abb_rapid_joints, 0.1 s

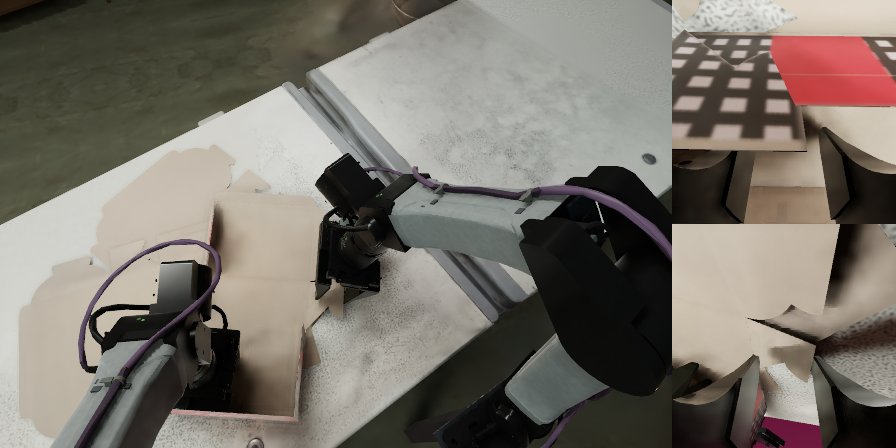R joints 9 98 51 -29 -15 47, 287 -116 24, 20 29 -94, -55 -76 -35, 43. L joints -27 103 60 -45 -9 -81, 264 83 19, 11 11 -99, 81 -59 2, 52. Camera 99 -1 685, 39 -25 -89, -54 -84 0
T_ROB_R: MoveAbsJ [8.9,98.1,51.0,-28.7,-14.9,46.6], vmax, fine, tool0;
T_ROB_R: g_MoveTo 43.3;
T_ROB_L: MoveAbsJ [-27.2,102.8,59.9,-44.8,-8.6,-81.3], vmax, fine, tool0;
T_ROB_L: g_MoveTo 51.6;

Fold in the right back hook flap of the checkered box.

T_ROB_R: MoveAbsJ [8.8,95.6,52.2,-31.8,-15.2,46.2], vmax, fine, tool0;
T_ROB_R: g_MoveTo 43.2;
T_ROB_L: MoveAbsJ [-27.0,103.3,59.6,-45.0,-9.6,-81.0], vmax, fine, tool0;
T_ROB_L: g_MoveTo 51.8;
